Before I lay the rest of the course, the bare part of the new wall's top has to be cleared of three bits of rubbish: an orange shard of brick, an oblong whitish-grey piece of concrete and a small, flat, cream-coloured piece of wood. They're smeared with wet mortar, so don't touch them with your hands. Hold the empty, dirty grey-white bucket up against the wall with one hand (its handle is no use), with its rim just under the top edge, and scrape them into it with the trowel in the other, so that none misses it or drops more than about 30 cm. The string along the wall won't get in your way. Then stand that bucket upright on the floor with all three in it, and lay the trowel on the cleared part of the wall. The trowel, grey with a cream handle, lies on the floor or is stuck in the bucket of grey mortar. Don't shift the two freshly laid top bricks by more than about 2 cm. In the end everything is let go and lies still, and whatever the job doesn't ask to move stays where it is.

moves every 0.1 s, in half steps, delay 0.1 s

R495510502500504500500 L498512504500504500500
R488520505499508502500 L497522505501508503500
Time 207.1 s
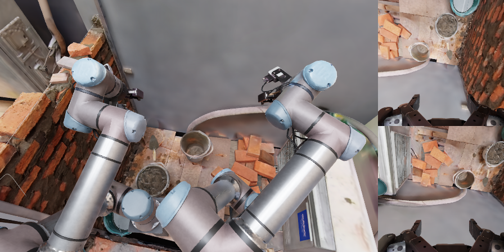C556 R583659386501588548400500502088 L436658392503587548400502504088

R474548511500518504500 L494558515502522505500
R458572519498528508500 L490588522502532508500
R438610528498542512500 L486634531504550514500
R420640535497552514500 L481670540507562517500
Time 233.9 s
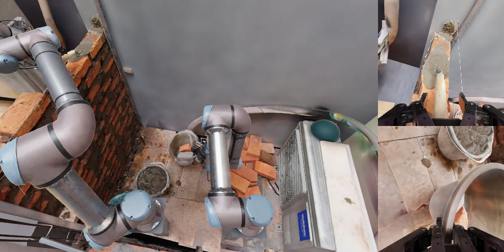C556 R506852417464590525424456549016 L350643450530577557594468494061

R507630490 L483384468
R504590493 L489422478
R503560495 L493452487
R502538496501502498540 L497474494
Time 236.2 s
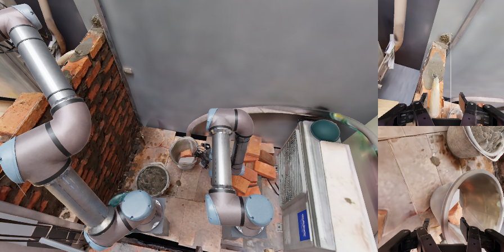C556 R513856412465590526424456549059 L348625445530576557594468494061

R523388483
R513426489
R508456493
R504476497
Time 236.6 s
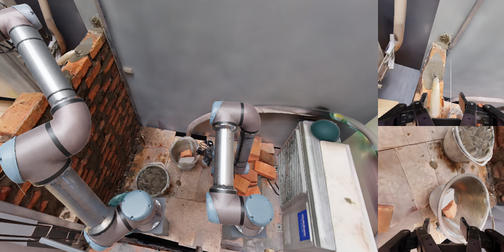C556 R516842410465590526424456549059 L348626445530576557594468494061

R501488498
R500494500
hold
hold
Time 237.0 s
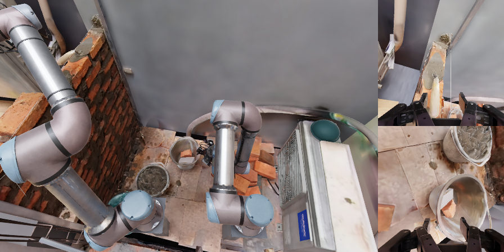C556 R517840410465590526424456549059 L348626445530576557594468494061

hold
hold
hold
hold
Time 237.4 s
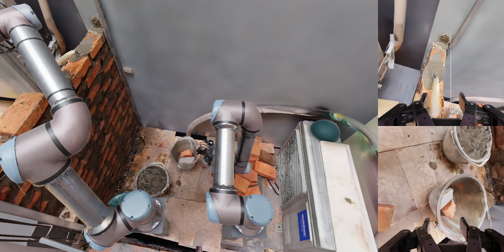C556 R517839410464590526424456549059 L348625445530576557595468494061

hold
hold
hold
hold
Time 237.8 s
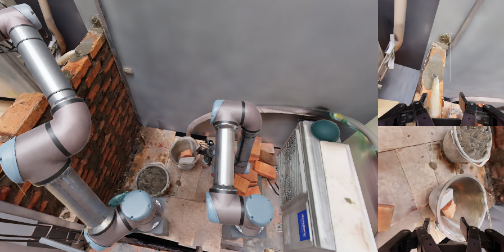C556 R517839410464590526424456548059 L348625445530576557595468494061

hold
hold
hold
hold
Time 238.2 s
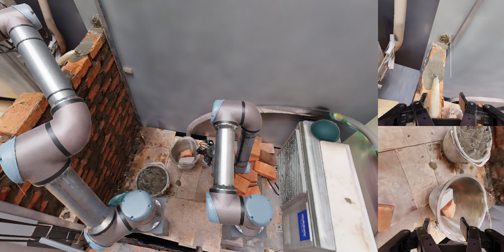C556 R517839410464590526424456548059 L348625445530576557595468494061

done
